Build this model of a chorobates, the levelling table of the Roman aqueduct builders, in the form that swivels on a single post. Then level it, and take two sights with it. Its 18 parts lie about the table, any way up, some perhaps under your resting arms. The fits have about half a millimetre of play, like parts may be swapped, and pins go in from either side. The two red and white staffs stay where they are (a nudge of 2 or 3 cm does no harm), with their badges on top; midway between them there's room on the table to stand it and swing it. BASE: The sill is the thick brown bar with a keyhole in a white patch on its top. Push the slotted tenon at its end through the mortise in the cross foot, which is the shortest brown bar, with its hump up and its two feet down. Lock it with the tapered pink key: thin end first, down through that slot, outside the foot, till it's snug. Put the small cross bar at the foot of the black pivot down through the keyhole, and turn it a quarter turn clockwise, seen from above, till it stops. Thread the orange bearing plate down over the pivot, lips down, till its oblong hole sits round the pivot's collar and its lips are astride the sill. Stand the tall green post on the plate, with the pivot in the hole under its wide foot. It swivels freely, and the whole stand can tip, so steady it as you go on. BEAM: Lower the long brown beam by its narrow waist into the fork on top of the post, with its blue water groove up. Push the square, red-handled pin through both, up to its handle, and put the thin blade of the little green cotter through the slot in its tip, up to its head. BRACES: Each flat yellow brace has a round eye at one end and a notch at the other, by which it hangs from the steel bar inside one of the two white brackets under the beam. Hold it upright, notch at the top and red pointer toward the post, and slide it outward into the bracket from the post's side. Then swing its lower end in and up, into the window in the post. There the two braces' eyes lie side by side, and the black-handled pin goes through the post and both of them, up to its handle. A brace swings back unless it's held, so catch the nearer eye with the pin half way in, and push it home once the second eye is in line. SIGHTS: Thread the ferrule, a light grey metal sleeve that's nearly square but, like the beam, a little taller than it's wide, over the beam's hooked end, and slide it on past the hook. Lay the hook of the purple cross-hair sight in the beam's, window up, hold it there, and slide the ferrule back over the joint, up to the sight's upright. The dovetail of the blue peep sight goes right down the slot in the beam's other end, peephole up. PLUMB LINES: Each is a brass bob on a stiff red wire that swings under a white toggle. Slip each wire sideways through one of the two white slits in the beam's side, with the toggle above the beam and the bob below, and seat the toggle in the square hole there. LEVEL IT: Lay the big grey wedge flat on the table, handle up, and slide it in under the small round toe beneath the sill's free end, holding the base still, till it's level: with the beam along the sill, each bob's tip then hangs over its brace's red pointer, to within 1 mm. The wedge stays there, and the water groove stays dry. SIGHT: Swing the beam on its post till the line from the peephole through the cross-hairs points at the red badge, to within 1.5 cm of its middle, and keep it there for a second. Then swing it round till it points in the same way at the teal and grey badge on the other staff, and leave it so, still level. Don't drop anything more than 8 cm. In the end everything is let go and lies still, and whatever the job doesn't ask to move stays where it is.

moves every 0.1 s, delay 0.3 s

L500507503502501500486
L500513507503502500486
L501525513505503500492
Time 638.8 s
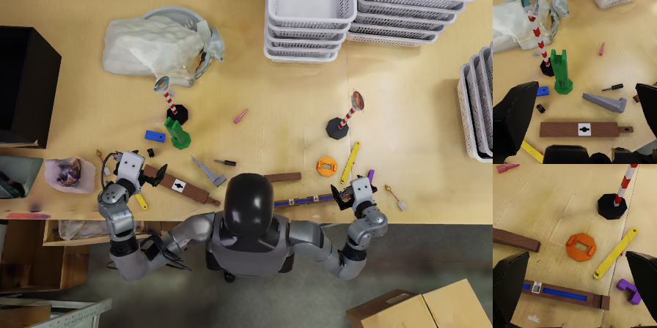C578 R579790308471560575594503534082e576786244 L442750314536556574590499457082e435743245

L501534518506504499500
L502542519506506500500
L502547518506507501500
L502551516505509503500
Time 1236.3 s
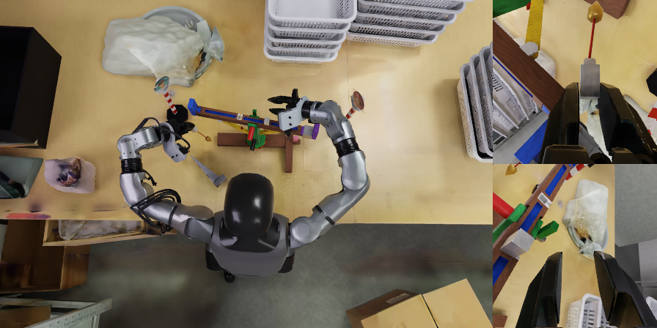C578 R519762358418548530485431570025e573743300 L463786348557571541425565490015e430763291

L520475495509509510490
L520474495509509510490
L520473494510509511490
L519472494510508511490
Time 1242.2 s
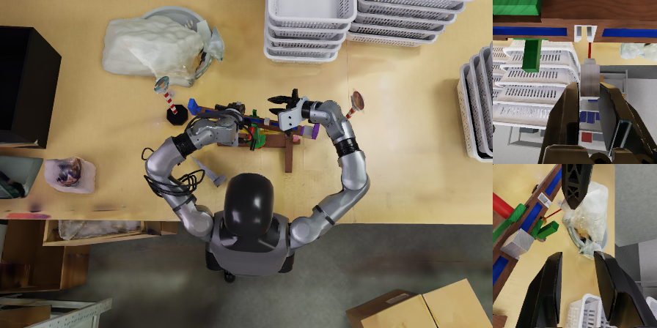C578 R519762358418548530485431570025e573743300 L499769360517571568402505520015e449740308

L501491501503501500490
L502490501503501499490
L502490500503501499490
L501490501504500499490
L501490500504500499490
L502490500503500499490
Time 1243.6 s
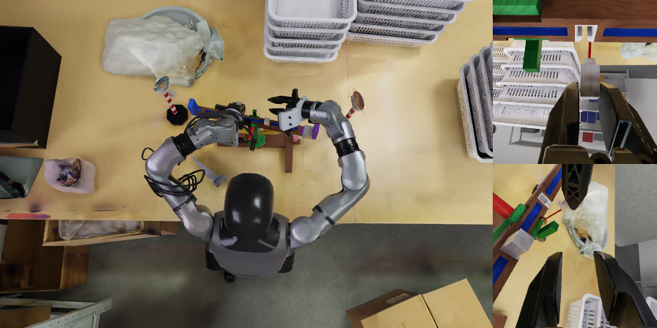C578 R519762358418548530485431570025e573743300 L499769360518571568402505520015e450740308

L501491500503501500490
L501491500503501500490
L501490501503500499490
L501490501503500499490
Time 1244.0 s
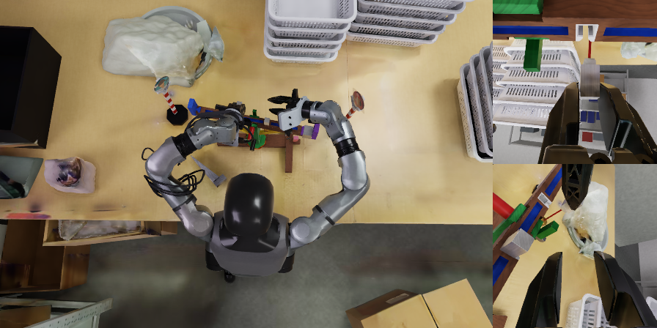C578 R519762358418548530485431570025e573743300 L499769360518571568402505520015e450740308

L501490501504500499490
L501490501504500499490
L501490501503500499490
L501491501503500500490
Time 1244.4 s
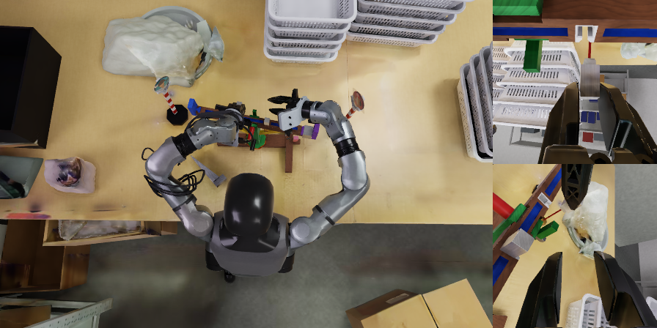C578 R519762358418548530485431570025e573743300 L499769360518571568402505520015e449740308

L501491501503500500490
L502491500503501500490
L502491500503501499490
L502491500503501499490
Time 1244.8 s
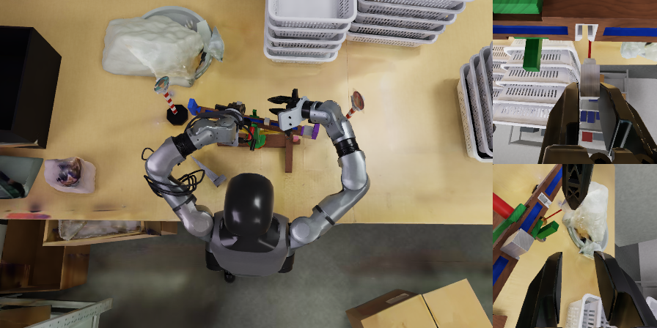C578 R519762358418548530485431570025e573743300 L499769360518571568402506520015e449740308

L501490501503500499490
L501490501503500500490
L501491501503500500490
L501491501504501500490
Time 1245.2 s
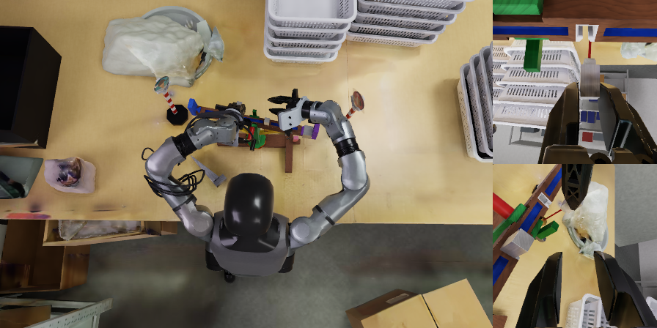C578 R519762358418548530485431570025e573743300 L499769360518571568402505520015e450740308

L502490500504501499490
L502491500503501499490
L501491501503500500490
L501490501503500499490
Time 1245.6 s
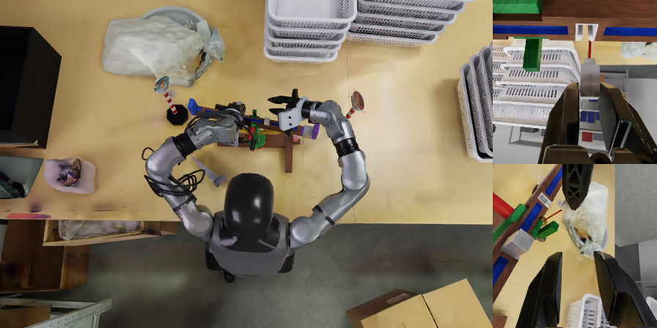C578 R519762358418548530485431570025e573743300 L499769360518571568402505520015e450740308

L501490501503500499490
L501491500503501499490
L501491501503500500490
L503488498503501499490
L505486496503501499490
L504486493504501498490
L503488491503501499490
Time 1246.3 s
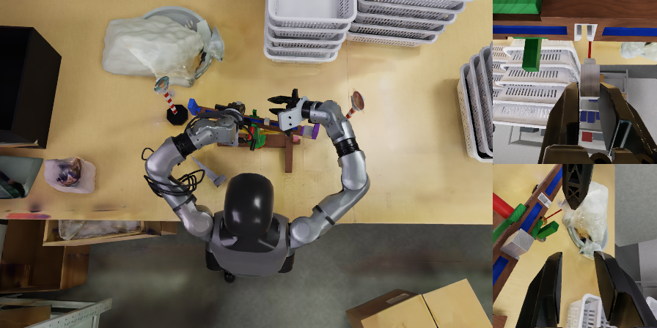C578 R519762358418548530485431570025e573743300 L499769360518571568402505520015e449740308

L503489492503501499490
L503490496503501499490
L502490498503501499490
L502490499503501499490
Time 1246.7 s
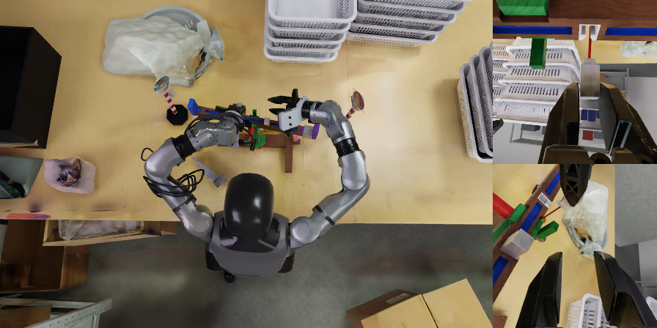C578 R519762358418548530485431570025e573743300 L499768358518570569402505520015e449740307

L502490500503501499490
L502490500503501499490
L501490500503501499490
L501490500503500499490
L501490500503500499490
L502490500503500499490
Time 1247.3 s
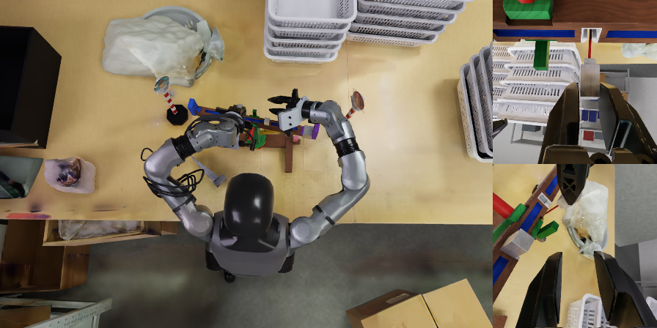C578 R519762358418548530485431570025e573743300 L499768358518571568402505521015e449740307

L502490500503501499490
L502490500504501499490
L502490500504501499490
L502490500504500499490
L502490500503500499490
L501490500503500499490
L502490500503501499490
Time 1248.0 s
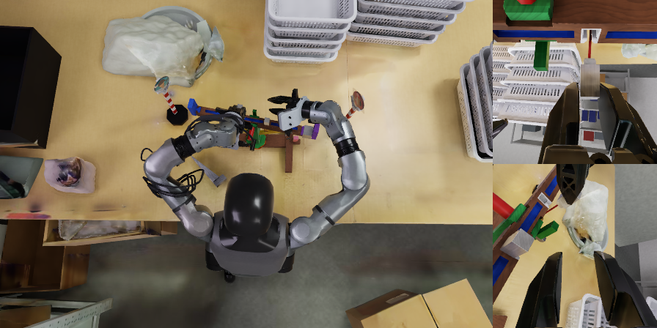C578 R519762358418548530485431570025e573743300 L499768357518571568402505521015e449740307

L502490500503501499490
L502490500503500499490
L502490500503500499490
L502490500503500499490
L502490500503501499490
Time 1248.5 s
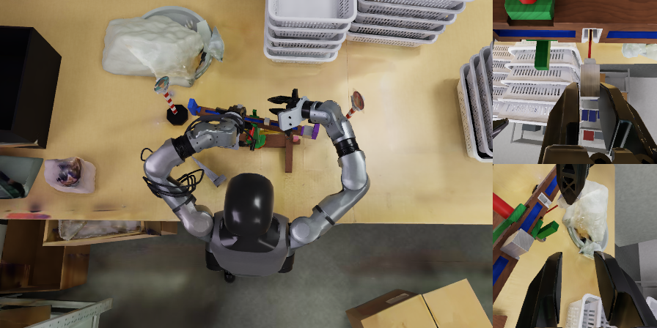C578 R519762358418548530485431570025e573743300 L499768357519570569402506521015e449740307

L502490500503501499490
L502490500503501499490
L502490500503500499490
L502490500503500499490
L501492500
L501493500
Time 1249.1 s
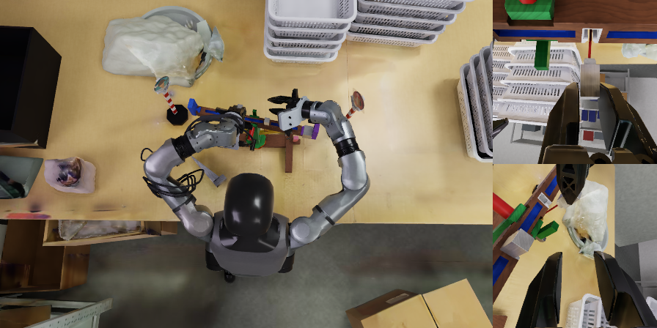C578 R519762358418548530485431570025e573743300 L499768357519570569402506521015e449740307

L501493500
L501494500
L501494500
L501496500
L501496500
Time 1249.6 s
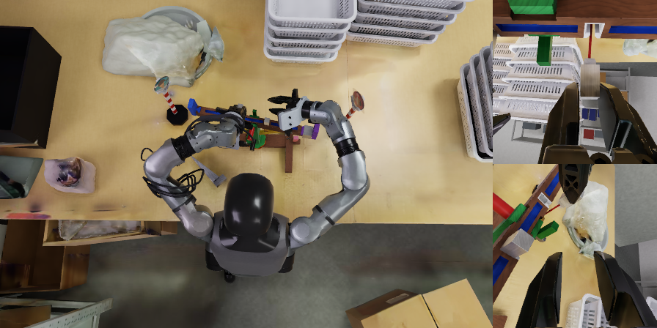C578 R519762358418548530485431570025e573743300 L500767357519570569402506521015e449740307

L501496500
L501496500
L501496500
L501496500
L500498500
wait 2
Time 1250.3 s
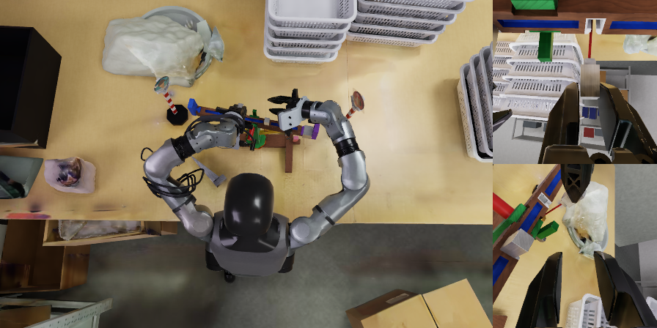C578 R519762358418548530485431570025e573743300 L500766357519569570402506521015e449739307

hold
L499502500
L499506500499500500490
L499508500498500501490
L499506500
L499504500
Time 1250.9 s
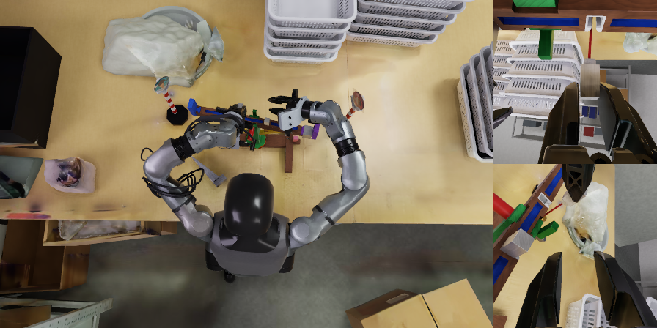C578 R519762358418548530485431570025e573743300 L500766357519569570402506521015e449739307

L500504500
L500503500
L500503500
L500503500
L500503500
L500503500
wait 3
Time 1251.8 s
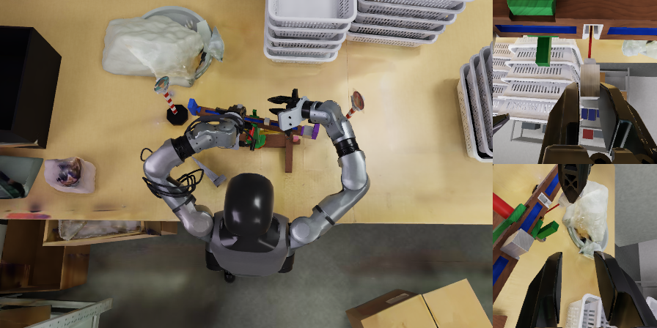C578 R519762358418548530485431570025e573743300 L499767357519570569402506520015e448740307

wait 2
L499500497
L499500495
L498500492
L498498492
L498498491
L499498491
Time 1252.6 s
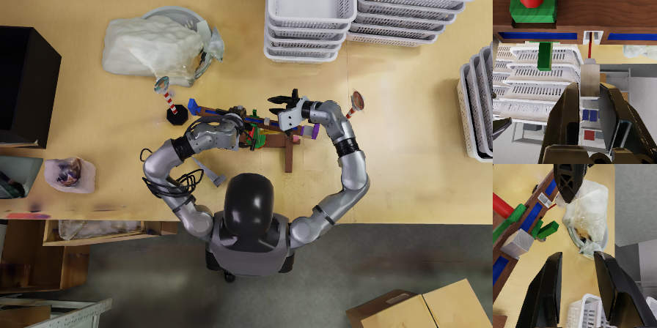C578 R519762358418548530485431570025e573743300 L499768356519570569402506521015e448740307

L499497494
L500497497
L500497499
L499497500
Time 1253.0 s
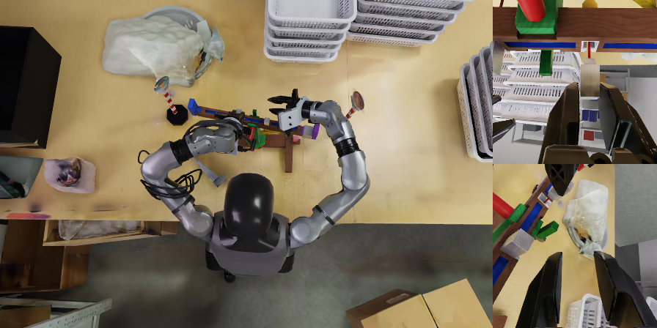C578 R519762358418548530485431570025e573743300 L499768353519570568402506521015e447740306

L499497500
L499497500
L500497500
L500497500
L500498500
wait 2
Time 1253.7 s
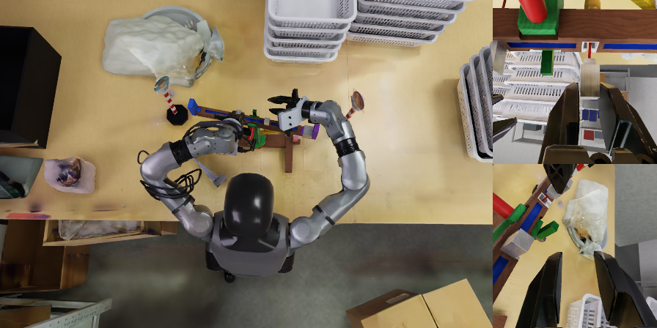C578 R519762358418548530485431570025e573743300 L499768353519570569402506521015e446740305

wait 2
L500502500
L500505500
L500508500499500500490
L499509500
L499507501
L499504501
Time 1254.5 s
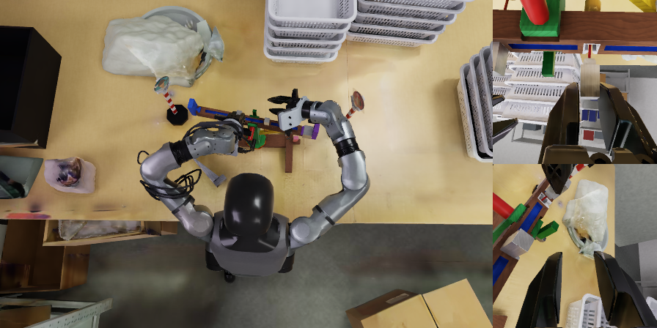C578 R519762358418548530485431570025e573743300 L499769353519570568402506521015e446740305

L499502501
L499502501
L499502501
L499502501
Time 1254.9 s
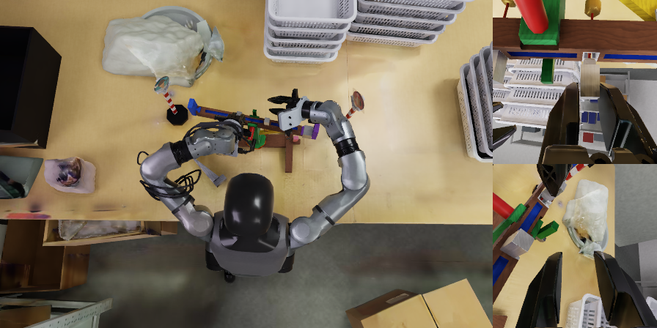C578 R519762358418548530485431570025e573743300 L499770353519571568402507521015e446741306

L499502501
L499502500
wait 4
L500503501
L500505501
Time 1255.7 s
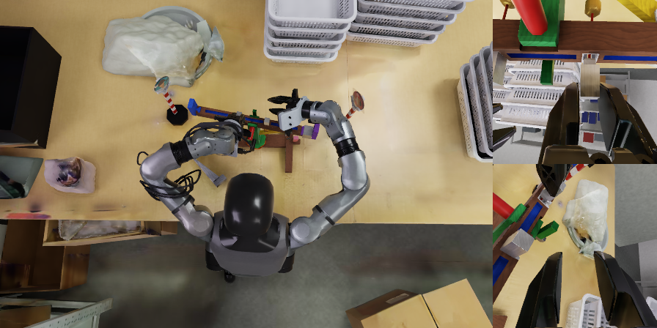C578 R519762358418548530485431570026e573743300 L499770353519571568402507521015e446741306

L501506500
L501505500
L501503500
hold
hold
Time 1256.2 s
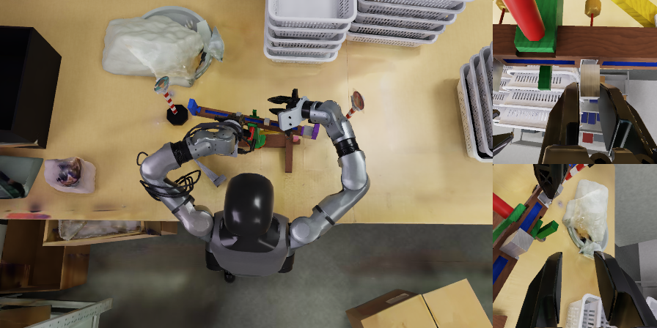C578 R519762358418548530485431570026e573743300 L499772353519571568402506520015e446741306

hold
L501503499
L501504499
L501503500
L500502499
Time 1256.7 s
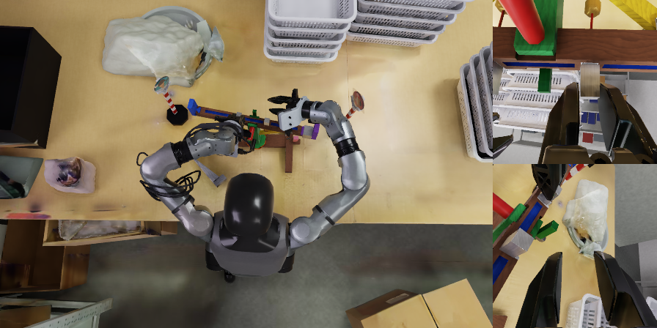C578 R519762358418548530485431570026e573743300 L499773353519571568402507520015e446742306

L500502499
L500503499
L500502499
L501502499
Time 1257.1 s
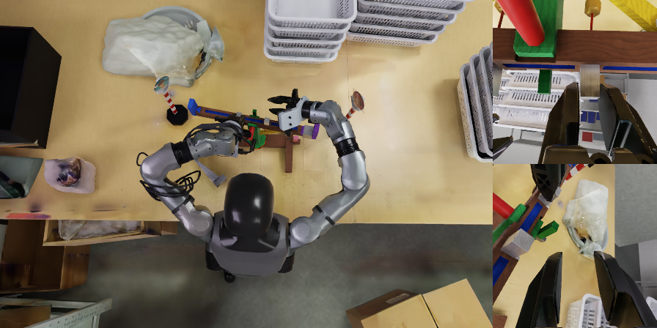C578 R519762358418548530485431570026e573743300 L499773353519570568402507520015e446742306

L500502499
L500502499
L501503499
L501502499
L500502499
L500502499
L501503499
L500502499499500500514
L500501500500500500512
L500501500500500500509
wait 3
L498495496
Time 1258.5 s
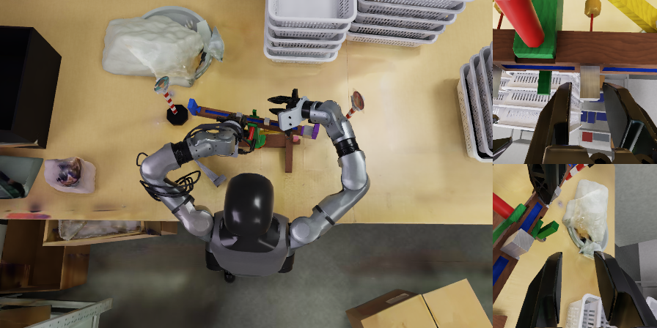C578 R519762358418548530485431570026e573743300 L499773353519570568402507520025e446742306

L496489492499501500500
L493485484497503498500
L492485478495505496500
L490494477492508493500
L490502479490511491500
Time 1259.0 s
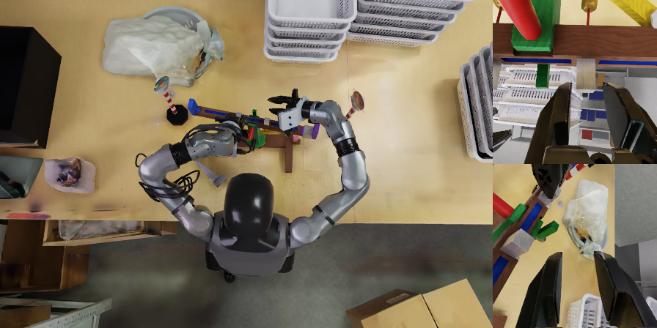C578 R519762358418548530485431570026e573743300 L497771352519570569402507520025e444742304

L488512480486516487500
L486516480484518485500
L485517481483519484500
L486514482485518485500
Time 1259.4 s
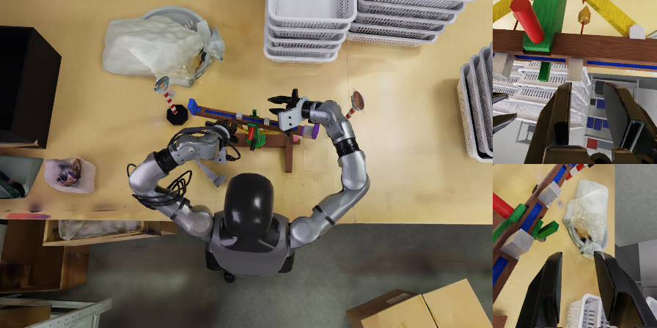C578 R519762358418548530485431570026e573743300 L492769346531573561405518527025e438742298

L487511486488514488500
L489509488490512490500
L491507491493509492500
L492505493494507494500
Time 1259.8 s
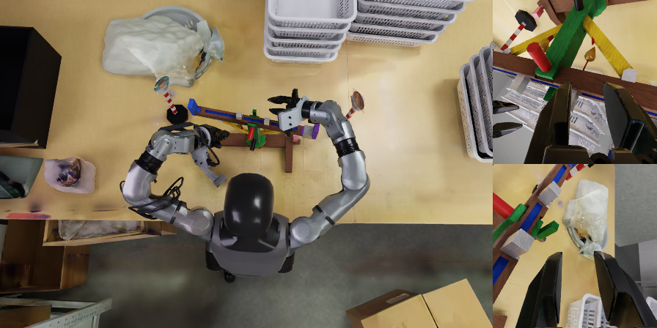C578 R519762358418548530485431570026e573743300 L487775339555575537418541539025e433746292

L495502495496505496500
L496502496496504496500
L498501496497503497500
L499501497498502498500
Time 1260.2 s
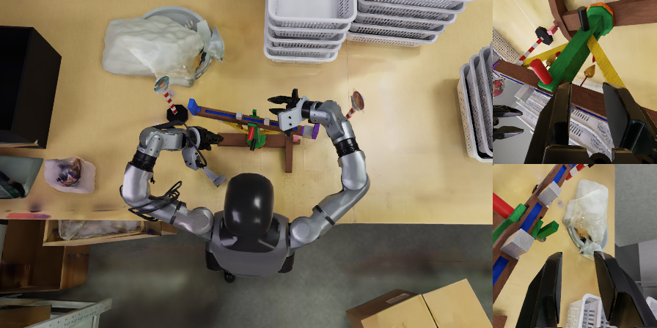C578 R519762358418548530485431570026e573743300 L484778337565572525426551543025e433748292

L501500498
hold
hold
L502499499
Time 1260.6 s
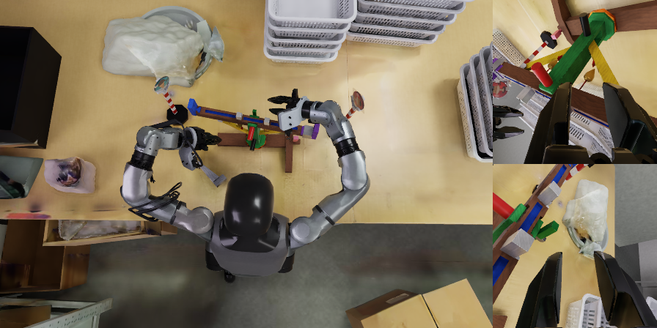C578 R519762358418548530485431570026e573743300 L483779336567571521428554544025e433748292

L502499499
hold
hold
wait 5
Le500500500
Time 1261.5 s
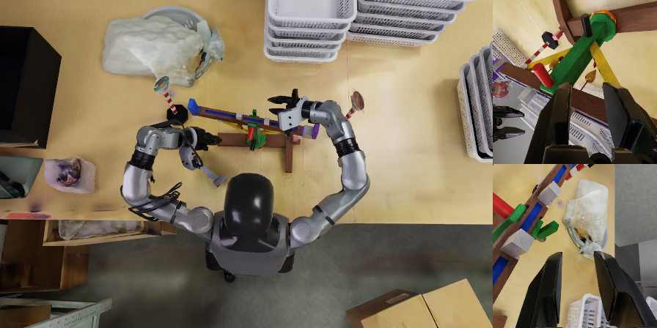C578 R519762358418548530485431570026e573743300 L483779336568571521429555544025e433748292

L501501499499501499500e500501501
L504503498498502498500e500502502
L507505498497502497500e500504503
L508507498497503496500e500505504
L511507497497503494500e500507504
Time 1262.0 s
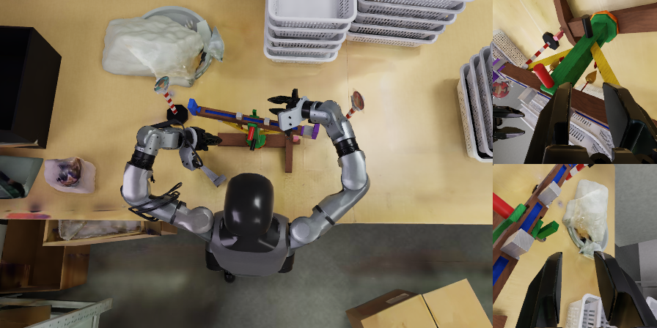C578 R519762358418548530485431570026e573743300 L483779335568570519430556544025e433748292

L513508496497504493500e500508504
L515509494496505492500e500510505
L517508492496505491500e500512505
L518508491495505489500e500514504
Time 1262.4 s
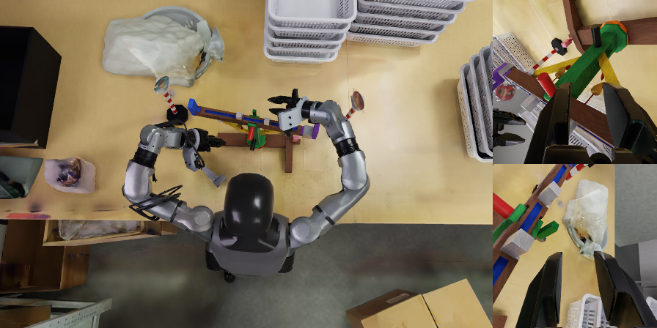C578 R519762358418548530485431570026e573743300 L486782334573567513435563542025e433751294

L519506490495505487500e500515504
L519505490495504486500e500517503
L518505489494503485500e499519501
L518502488494503483500e499521499
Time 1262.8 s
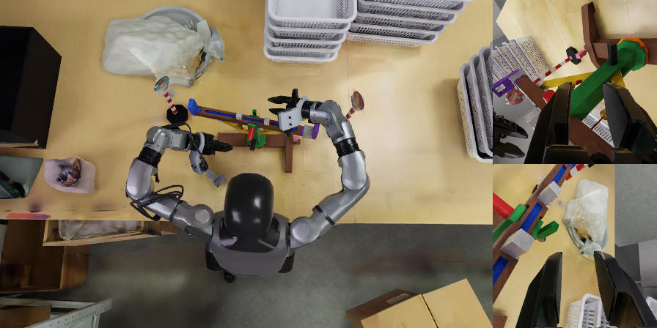C578 R519762358418548530485431570026e573743300 L492786331581558503446574539025e433756296

L516500488494502481500e499522497
L514498489494500480500e498523494
L511496490494498479500e498523491
L508494491495497478500e498523488
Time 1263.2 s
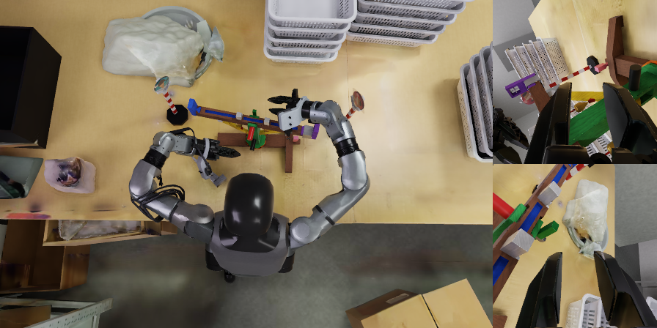C578 R519762358418548530485431570026e573743300 L499790326591541494463588531025e433763296

L504492492495495478500e497523485
L501492493496493478500e497523481
L496491495496491478500e497521478
L492490497497489479500e498519475
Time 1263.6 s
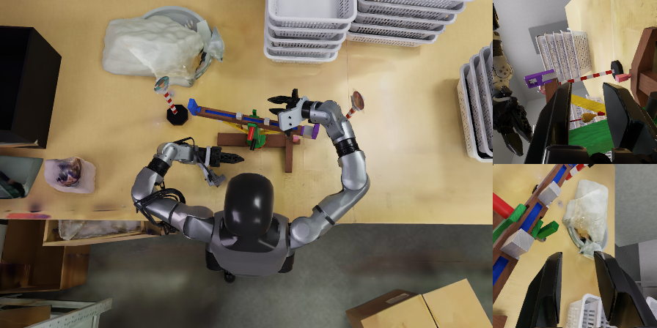C578 R519762358418548530485431570026e573743300 L502791322599515495486597518025e432772292

L487491498498488480500e498516473
L483491498499486481500e498514470
L479493497500484483500e498510468
L475494496500483485500e499507465
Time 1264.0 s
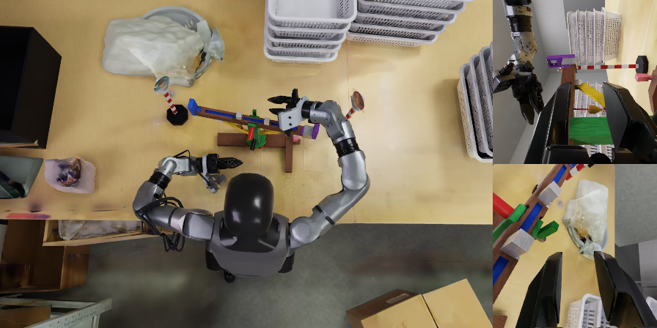C578 R519762358418548530485431570026e573743300 L500789320599488508511599509025e432781284

L473494495501483487500e500504465
L471494494502483489500e501501465
L470495492502483492500e501497466
L469496490502483494500e502493466
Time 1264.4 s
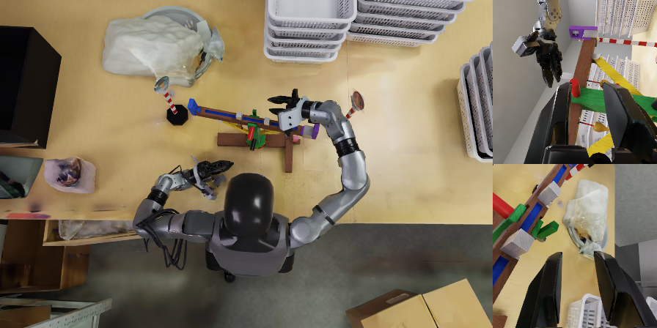C578 R519762358418548530485431570026e573743300 L492789320590469530530595509025e431785272

L470496487503483496500e503491467
L471495486503484498500e503489469
L473495485503485500500e504487471
L475494484504487502500e504485474
